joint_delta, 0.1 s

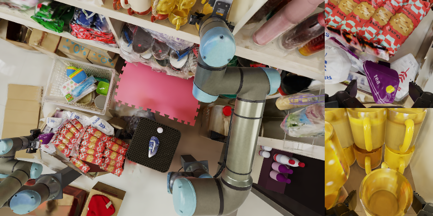R joints 85 -77 56 -112 -99 191, 719 -447 597, 66 -23 -71, -32 -95 0, 88. L joints 75 -88 154 -156 -90 -92, 301 531 -34, 0 -1 -100, -98 22 0, 87. Camera 372 -231 1202, 6 -4 -100, -8 -100 4

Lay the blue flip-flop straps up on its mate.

R506479494525496505500 L394460484550503483501
